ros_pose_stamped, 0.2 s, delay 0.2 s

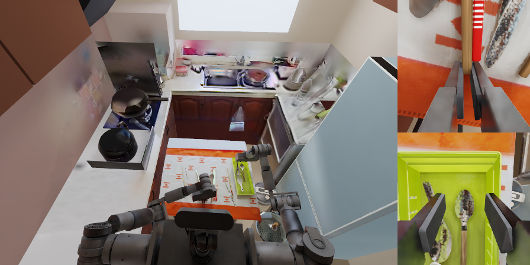R 665 -291 79, 34 2 -94, 8 -100 0, 34. L 365 -3 21, -7 -1 -100, 27 -96 -1, 5. Camera -110 5 1261, 66 3 -75, 5 -100 0
right_pose: {position: {x: 0.6651, y: -0.2910, z: 0.0790}, orientation: {x: -0.984, y: -0.038, z: -0.175, w: 0.005}}
right_gripper: {position: 0.0337}
left_pose: {position: {x: 0.3650, y: -0.0032, z: 0.0206}, orientation: {x: 0.990, y: 0.136, z: -0.036, w: 0.002}}
left_gripper: {position: 0.0053}

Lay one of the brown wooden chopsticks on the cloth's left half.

right_gripper: {position: 0.0329}
left_pose: {position: {x: 0.3650, y: -0.0029, z: 0.0351}, orientation: {x: 0.990, y: 0.136, z: -0.036, w: 0.002}}
left_gripper: {position: 0.0000}
